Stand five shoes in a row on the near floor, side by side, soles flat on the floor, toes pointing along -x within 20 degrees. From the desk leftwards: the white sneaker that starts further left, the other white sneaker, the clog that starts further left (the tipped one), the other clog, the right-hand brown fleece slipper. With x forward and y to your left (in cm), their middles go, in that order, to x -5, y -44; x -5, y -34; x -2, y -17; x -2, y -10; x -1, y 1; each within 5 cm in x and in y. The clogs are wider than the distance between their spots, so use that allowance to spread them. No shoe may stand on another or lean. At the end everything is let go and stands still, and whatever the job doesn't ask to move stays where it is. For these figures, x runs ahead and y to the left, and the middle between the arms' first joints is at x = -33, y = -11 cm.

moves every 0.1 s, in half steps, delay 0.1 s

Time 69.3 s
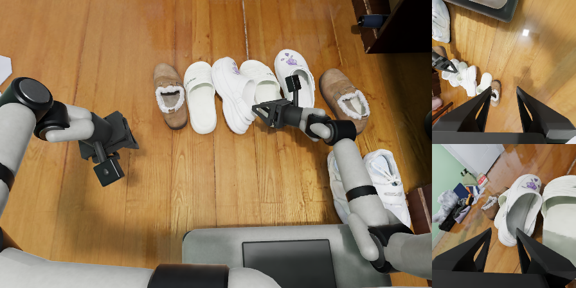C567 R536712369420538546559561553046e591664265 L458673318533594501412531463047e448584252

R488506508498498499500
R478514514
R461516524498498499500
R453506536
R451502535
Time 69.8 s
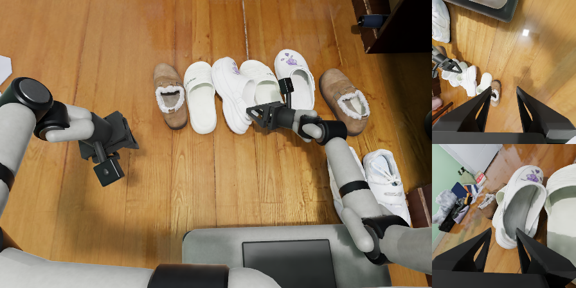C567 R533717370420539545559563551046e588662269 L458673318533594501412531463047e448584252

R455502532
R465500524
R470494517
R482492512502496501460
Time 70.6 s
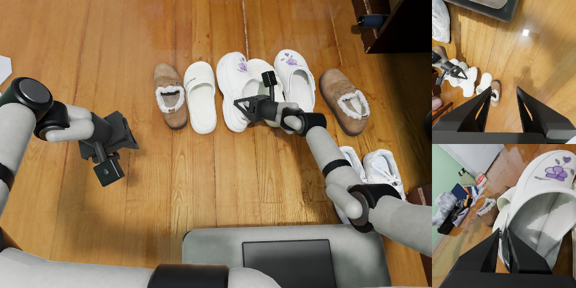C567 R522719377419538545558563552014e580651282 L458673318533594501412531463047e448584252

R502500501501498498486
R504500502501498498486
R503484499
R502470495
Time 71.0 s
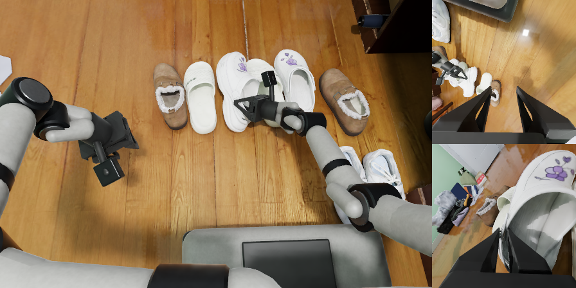C567 R522719376419539544558563552014e580652281 L458673318533594501412531463047e448584252

R501442494
R498432486
R495440487
R496456489
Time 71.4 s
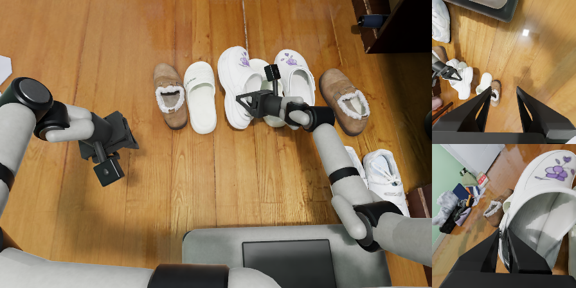C567 R523710375419540544559562552014e583658274 L458673318533594501412531463047e448584252

R498478495
R496488498
R495498498
R496494500
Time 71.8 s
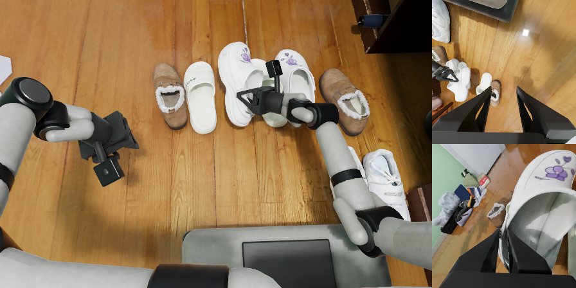C567 R523704374420539545559562552014e584660272 L458673318533594501412531463047e448584252

R494494499
R494494499
R496494500
R497496501
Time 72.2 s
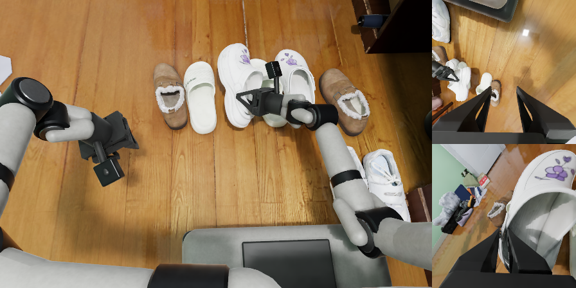C567 R522704374419539544559562552014e584660272 L458673318533594501412531463047e448584252

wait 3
R502496496503496499490
R503494493504492495490
R505492485509480491490
R506490481515472487490
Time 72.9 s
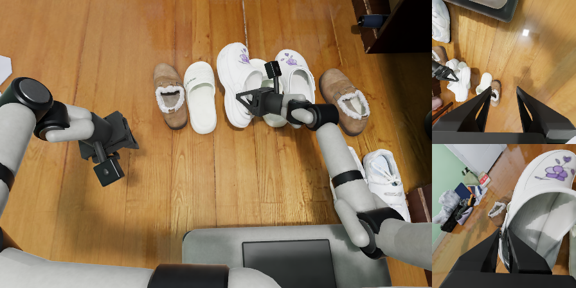C567 R522704373419540543559561554014e585660271 L458673318533594501412531463047e448584252

R514486484518468484490
R519484487519468482490
R523486488522468481490
R523488488522468481490
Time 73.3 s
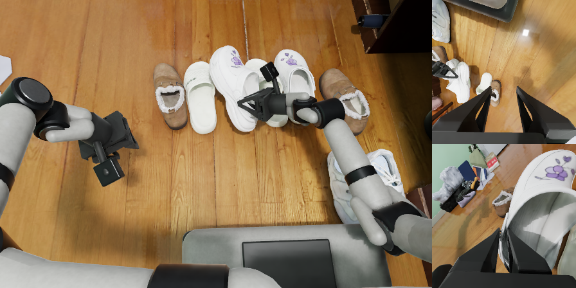C567 R523703367415546527549548572014e594658274 L458673318533594501412531463047e448584252

R525492487520468480490
R525492487520470480490
R528492491520470480490
R529494489518468480490
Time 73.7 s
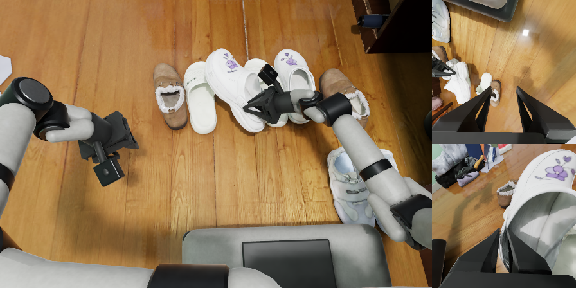C567 R527703362417554515537532587014e602654276 L458673318533594501412531463047e448584252

R531496490518468480490
R533498491518468480490
R534500489518468480490
R534500489518468480490
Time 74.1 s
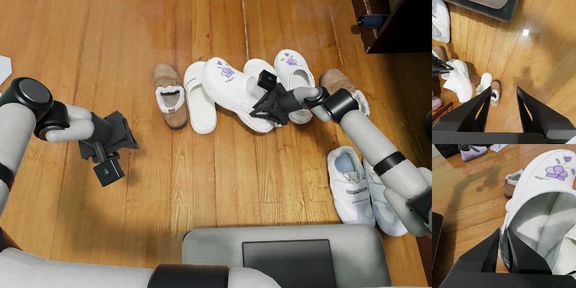C567 R532704358423564504520518596014e608649278 L458673318533594501412531463047e448584252

R535500489515468481490
R535500491515468481490
R538500493518468480490
R540504489516466479490
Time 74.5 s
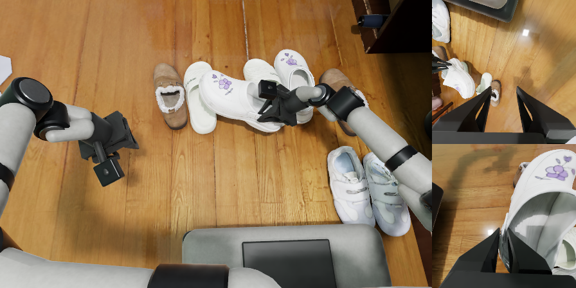C567 R537704355433574495498505600014e613644280 L458673318533594501412531463047e448584252

R542508488513466480490
R541504492513468480490
R541502492513468480490
R544506489513466480490
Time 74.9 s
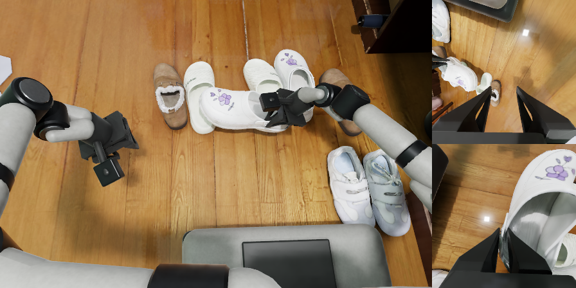C567 R542706351443582489478498597014e616639282 L458673318533594501412531463047e448584252

R544506489513466482490
R544504489513466482490
R546506490510466483490
R546504490510466483490
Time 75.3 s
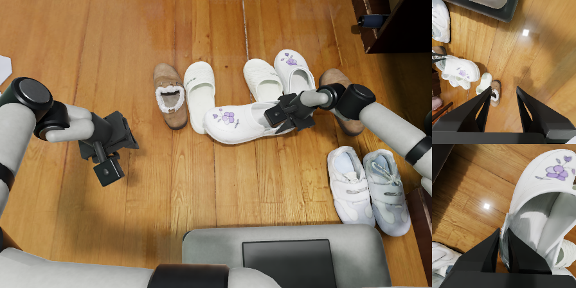C567 R548707347457589484454493588014e619635283 L458673318533594501412531463047e448584252

R547504488510466483490
R550504487510464483490
R550504487510464483490
R549502489509464484490
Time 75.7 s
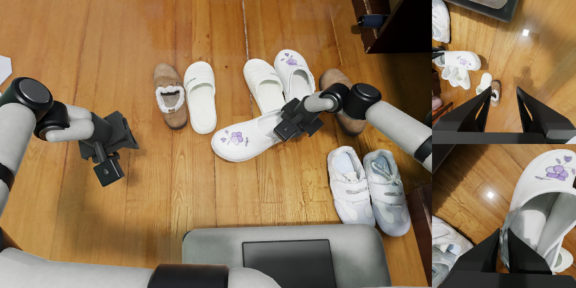C567 R556709342472594481429494570014e621631283 L458673318533594501412531463047e448584252

R551502488509464484490
R551502488509464484490
R554502487507464484490
R554502487507464485490
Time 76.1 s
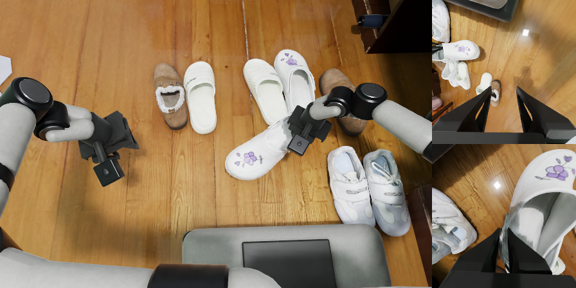C567 R563710338486597481413497549014e624628283 L458673318533594501412531463047e448584252

R553500489507464485490
R553500489507464485490
R553500489506464487490
R551500488506464487490
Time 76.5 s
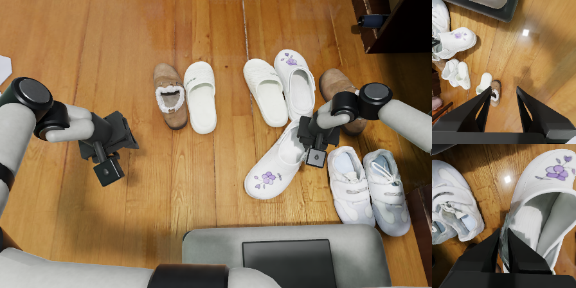C567 R572711333500598482403504523014e626625283 L458673318533594501412531463047e448584252

R547498488505464489490
R545496487505462489490
R543500491504464491490
R543504491504468491490
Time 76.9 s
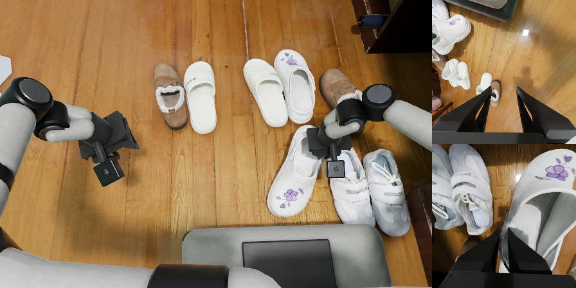C567 R581712329511598486401511497014e627623283 L458673318533594501412531463047e448584252

R529522500503478493490
R514536508501486494490
R493548521
R477552523
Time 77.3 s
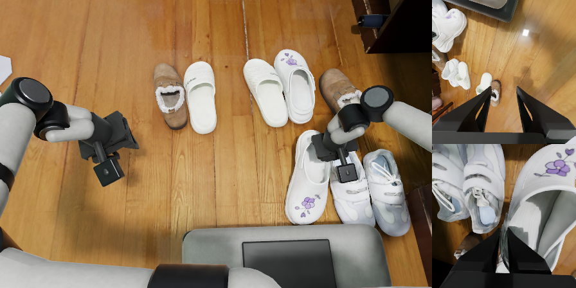C567 R586715329518598491403516483014e627623283 L458673318533594501412531463047e448584252

R478542514499500502488
R482536507497500501489
R486532507497500501490
R486530507498500499490
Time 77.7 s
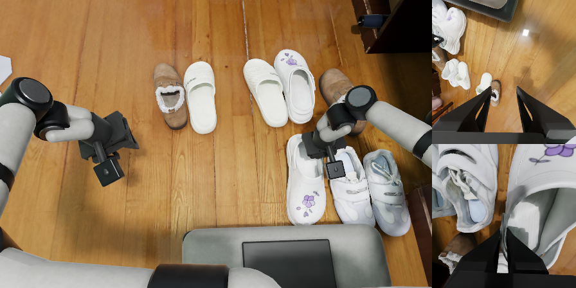C567 R582723334517598491403516482010e618629286 L458673318533594501412531463047e448584252

R489526504
R493522501
R494518499
R494518499
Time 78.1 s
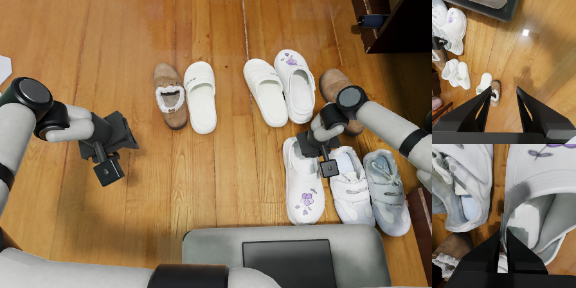C567 R580726336518598491403516482010e613632287 L458673318533594501412531463047e448584252

R492520499
R490520498
R490518498
R491514496
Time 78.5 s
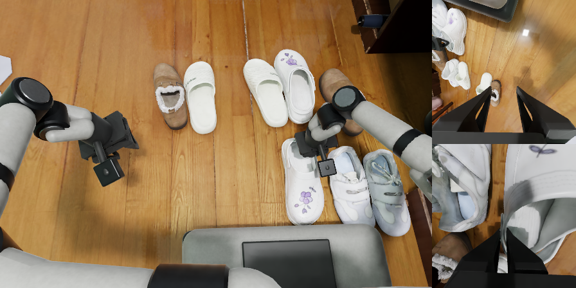C567 R579728337519598491403517481010e610633288 L458673318533594501412531463047e448584252

R492514492
R494512493
R494512493
R494512493
R494512493
R495512491
R495512491
R494512493
R494512493
R495512491
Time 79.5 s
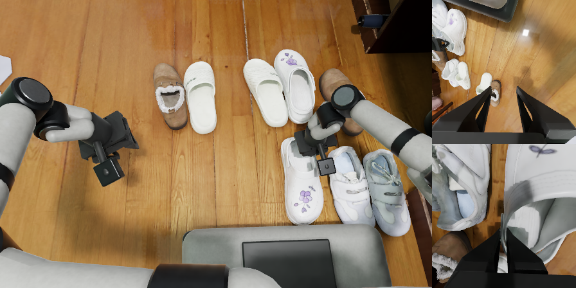C567 R579728338518598491403516481010e609633289 L458673318533594501412531463047e448584252

R497512492
R495512491
R495512491499502502521
R495512491499502502521
R498510490497500501517
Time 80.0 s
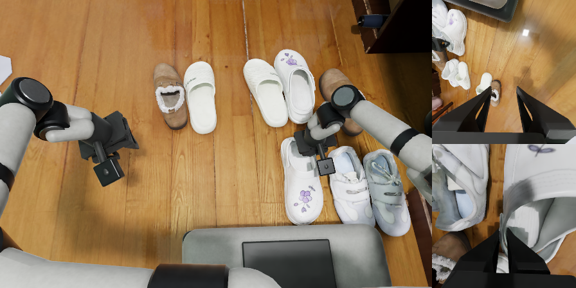C567 R578729337517598491403515482019e609633288 L458673318533594501412531463047e448584252

R504498502
R504494506
R505496504
R505496504
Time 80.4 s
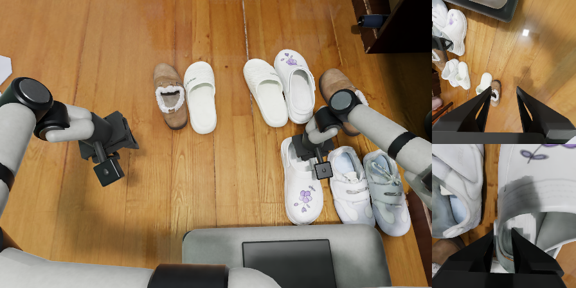C567 R577731335517598490403515482028e609634288 L458673318533594501412531463047e448584252

R502486505
R498476505
R497458507503504499500
R499446508503506497500
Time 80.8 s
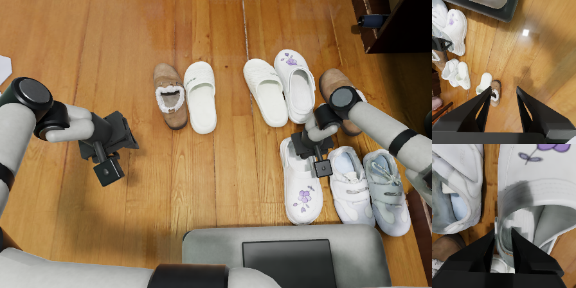C567 R576728336516598489403513482028e610633288 L458673318533594501412531463047e448584252

R504452515508518497500
R505462518512526499500
R508478512512532499500
R509488509511536500500
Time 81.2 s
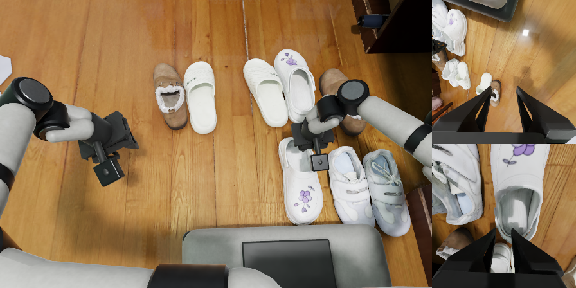C567 R573719339513599493401513496029e616629287 L458673318533594501412531463047e448584252

R507492510508540501500
R506496507505540502500
R504500506505538504505
R503500508506538505505
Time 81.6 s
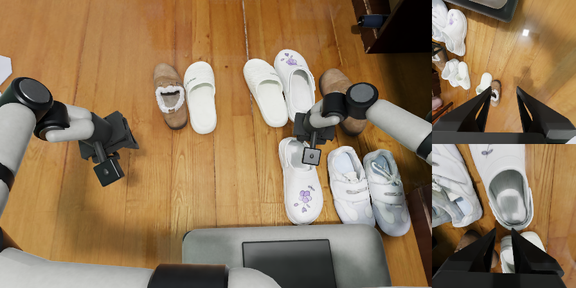C567 R572716342509600497403509523029e621628285 L458673318533594501412531463047e448584252

R504500511506540505500
R503500512504540506500
R503500512503540508500
R503502512503540508500
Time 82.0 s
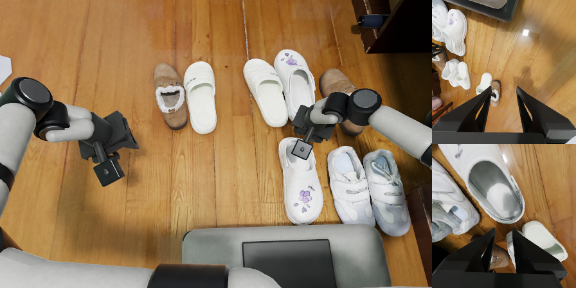C567 R571715346503600501413502549032e624630282 L458673318533594501412531463047e448584252

R503504512503540508500
R501504512503538508500
R501502513504538511505
R500502515506540511505
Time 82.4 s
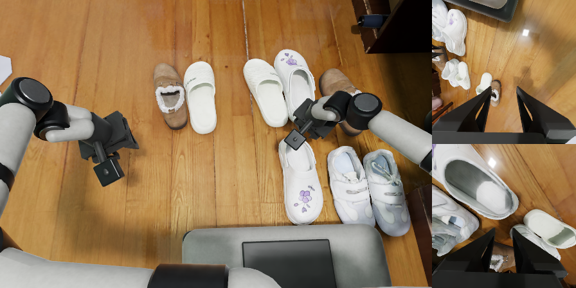C567 R571714350497600504429496570033e625633280 L458673318533594501412531463047e448584252

R502506516504540511505
R499506513503538512500
R498506514505538513500
R494504513505538513500
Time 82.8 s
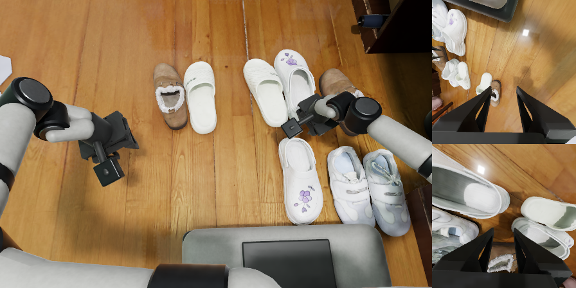C567 R572714354492599509452488587037e625636278 L458673318533594501412531463047e448584252

R496504514503538512500
R491504511505538513500
R490502513506538516500
R492506512504538515500
